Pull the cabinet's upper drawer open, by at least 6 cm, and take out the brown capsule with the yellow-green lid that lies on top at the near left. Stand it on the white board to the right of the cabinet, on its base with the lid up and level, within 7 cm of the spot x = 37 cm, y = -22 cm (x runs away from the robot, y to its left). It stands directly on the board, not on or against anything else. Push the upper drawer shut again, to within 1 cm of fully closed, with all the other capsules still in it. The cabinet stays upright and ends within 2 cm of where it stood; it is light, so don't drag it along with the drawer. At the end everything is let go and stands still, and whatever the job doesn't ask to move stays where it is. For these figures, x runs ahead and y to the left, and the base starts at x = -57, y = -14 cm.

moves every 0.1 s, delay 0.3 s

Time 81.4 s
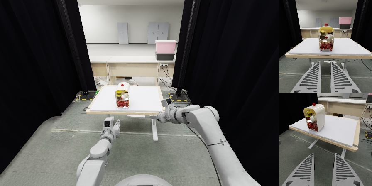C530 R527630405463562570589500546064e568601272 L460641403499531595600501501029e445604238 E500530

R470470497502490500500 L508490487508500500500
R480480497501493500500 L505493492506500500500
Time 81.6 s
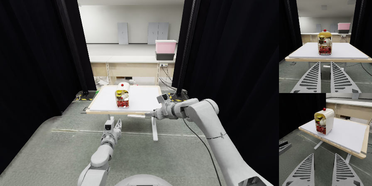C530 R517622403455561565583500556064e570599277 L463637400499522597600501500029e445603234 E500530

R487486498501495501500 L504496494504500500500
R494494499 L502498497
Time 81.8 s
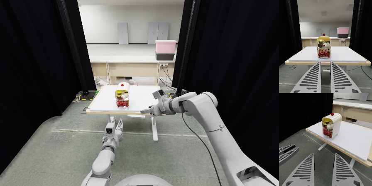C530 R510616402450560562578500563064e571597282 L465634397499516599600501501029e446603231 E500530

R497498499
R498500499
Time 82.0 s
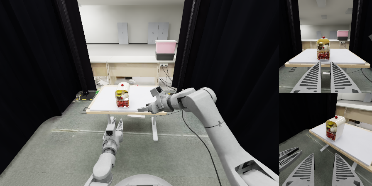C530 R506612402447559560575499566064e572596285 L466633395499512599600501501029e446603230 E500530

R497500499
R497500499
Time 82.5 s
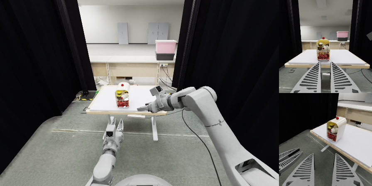C530 R506611402446559560574500567064e572596285 L466633395499511599600501501029e446603230 E500530

hold
B504498502
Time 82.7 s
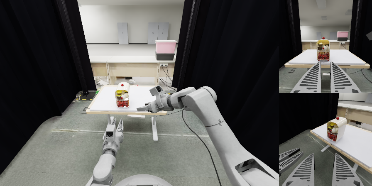C530 R505611402446559560574500567064e572596285 L466633395499511599600501501029e446603230 E500530

B509496505
B513494506
B517492507
B518490507
B519490507
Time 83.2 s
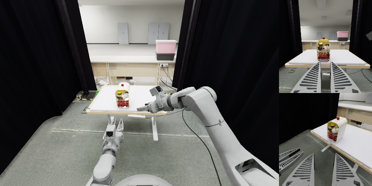C530 R505611402446559560574500568064e572596286 L466633395499511599600501501029e446603230 E500530

B519489507
B519490507
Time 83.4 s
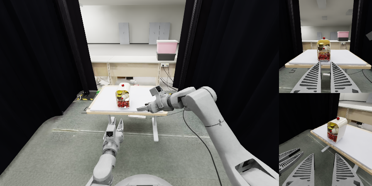C529 R505609396446559560574500567064e571594279 L466631389500511599600501500029e444601224 E500530

B520490507
B520490507
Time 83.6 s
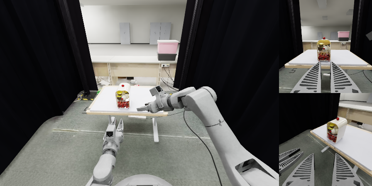C529 R505612399446559560575500567064e570596282 L465633393501511599600501499029e443603228 E500530

B520490507
B520489507
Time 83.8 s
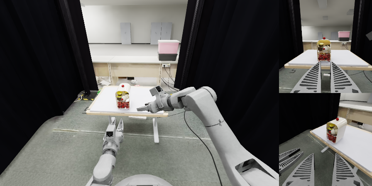C530 R501614399447559561575500566064e566598282 L462635393501511599600501499029e439605228 E500530

B519489507
B519489508
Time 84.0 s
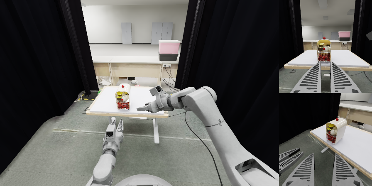C530 R505614399446559560574500567064e572599283 L466636393499511599600501500029e446606227 E500530

B519489508
B519490507
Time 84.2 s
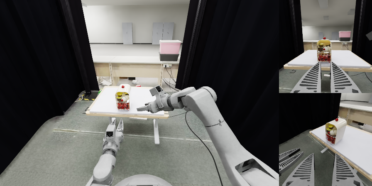C529 R503612400445559560574500568064e571596284 L464633393499511599600501501029e445603228 E500530

B520490507
B520490507
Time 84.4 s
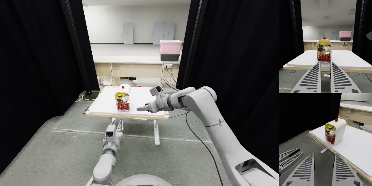C530 R504612399446559560574500567064e570596282 L465633392500511599600501500029e443603227 E500530

B520490507
B520489507
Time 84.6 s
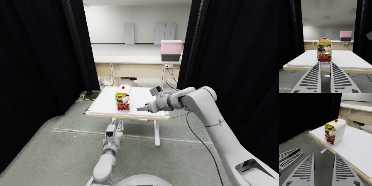C530 R505613399446559560574500568064e572597282 L466634392499511599600501501029e445604226 E500530

B519489507
B519489507
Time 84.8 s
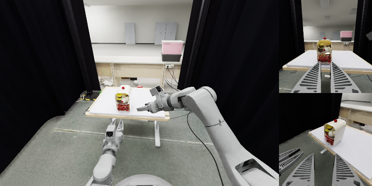C529 R503612399446559560574500567064e570596282 L464633392500511599600501500029e443603227 E500530

B519489507
B519490508
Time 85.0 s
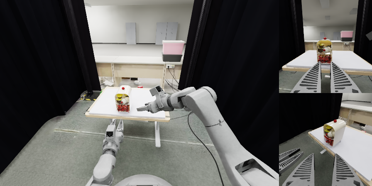C530 R501611398445559559573500568064e569595282 L462632391499511599600501501029e443602226 E500530

B519490508
B519490507
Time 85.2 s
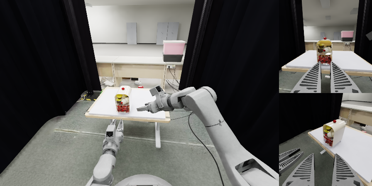C530 R508611395446559560574500567064e575595279 L469632389500511599600501500029e448602224 E500530

B520490507
B520490507
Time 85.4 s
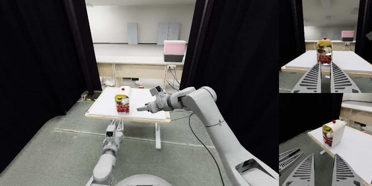C530 R502611400446559560574500567064e568595284 L463632394500511599600501500029e441602229 E500530

B520489507
B520489507
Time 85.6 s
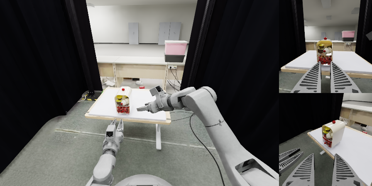C531 R499616392446559560574500567064e566600276 L460637386500511599600501500029e440607220 E500530

B519489507
B519489507
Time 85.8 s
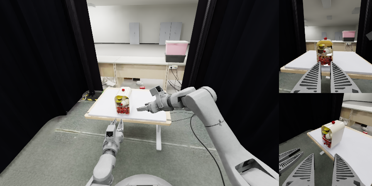C530 R503608394446559560574500567064e570593278 L464630388500511599600501500029e443600222 E500530

B519490508
B519490507
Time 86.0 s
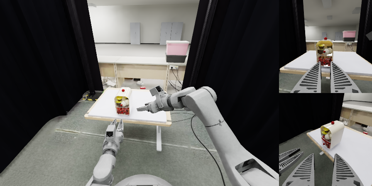C529 R500614399445559559573500568064e567598283 L461635392499511599600501501029e441605226 E500530

B519490507
B519490507
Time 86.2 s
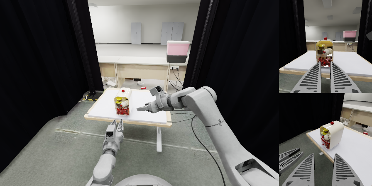C530 R503611393445559560574500568064e571596277 L464632387499511599600501501029e444603221 E500530

B519489507
B520489507
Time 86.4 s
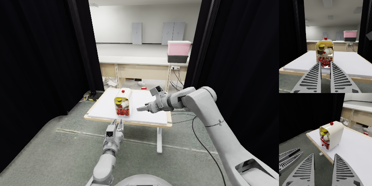C530 R504608402446559560574500568064e572592286 L465629396499511599600501501029e445599230 E500530

B520489507
B520489507
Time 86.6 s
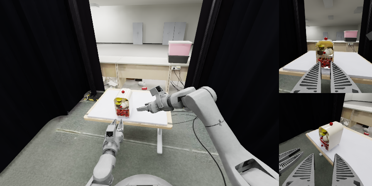C530 R504615394446559560574500567064e570600278 L464636388500511599600501500029e443607223 E500530

B520490508
B519490508
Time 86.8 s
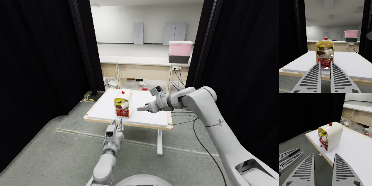C530 R505612404446559560574500567064e572597288 L466634398499511599600501500029e445604232 E500530

B519490507
B519489507
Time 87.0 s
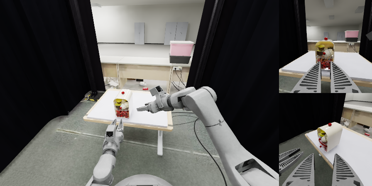C530 R500614400446559560574500567064e566599283 L461636393500511599600501500029e439606228 E500530

B519489507
B519489507
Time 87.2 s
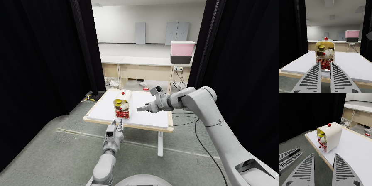C530 R505611402446559560574500567064e571595285 L466632395500511599600501500029e444603230 E500530

B519489507
B519490507
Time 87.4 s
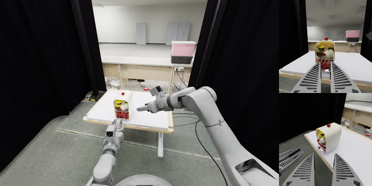C530 R505611398446559560574500567064e571596281 L466632392500511599600501500029e445603227 E500530

B519490507
B519490507
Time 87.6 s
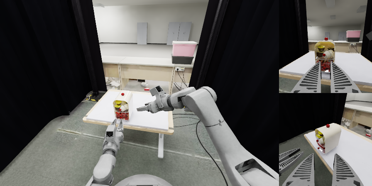C530 R502615397446559560574500567064e569599281 L463636391500511599600501500029e442606225 E500530

B520489507
B520489507
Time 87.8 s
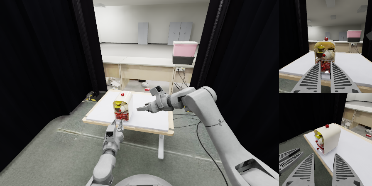C530 R503615398445559559573500568064e571599282 L464636391499511599600501501029e445606226 E500530

B520489507
B519489508
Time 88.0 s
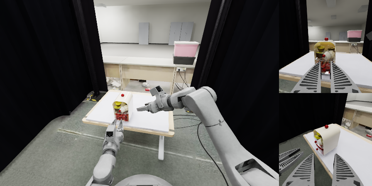C530 R503615398445559559573500568064e571599282 L464636391499511599600501501029e445606226 E500530

B519490508
B519490508
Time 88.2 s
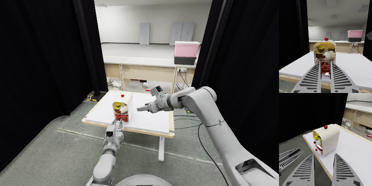C530 R502613396446559560574500567064e569598280 L463635390500511599600501500029e443605224 E500530

B519490507
B519489507
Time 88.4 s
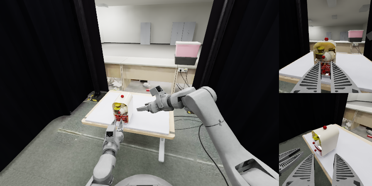C530 R506615394446559560574500567064e573600277 L467637387500511599600501500029e446607222 E500530

B519489507
B519489507
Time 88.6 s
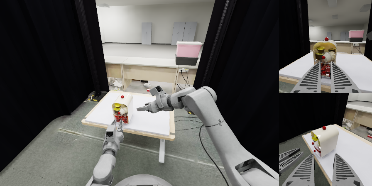C530 R503615398445559560574500568064e570600282 L464637392499511599600501501029e444607226 E500530

B515491505
B511494503
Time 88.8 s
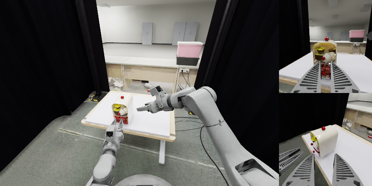C530 R503613400446559560574500567064e570597283 L464634393500511599600501500029e443604228 E500530

B506496501
hold
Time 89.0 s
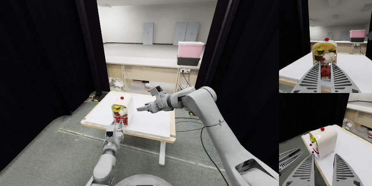C530 R504615399446559560574500567064e570599282 L465636392500511599600501500029e443606227 E500530

hold
hold
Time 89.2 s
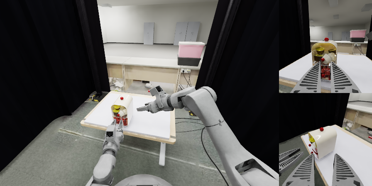C530 R504610395446559560574500567064e571595279 L465632389500511599600501500029e444602223 E500530

hold
L497502506501504500500
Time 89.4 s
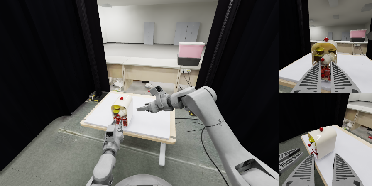C530 R504610395446559560574500567064e571595279 L465632388500511599600501500029e444602223 E500530

L494504511502507500500
L489504520504512500500
L489504526505516500500
L490502528504512500500
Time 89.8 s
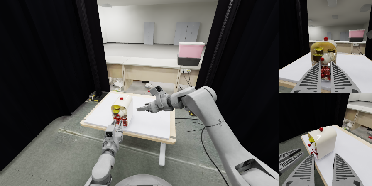C529 R506612400447559561575500566064e571596283 L466635395504511599600501496029e441603230 E500530

L494500527503507500500
L499498522502504500500
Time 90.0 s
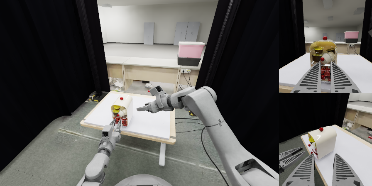C529 R506612400447559561575500566064e571596283 L465636399514508599599500486029e436603235 E500530

L500496519
L501496513
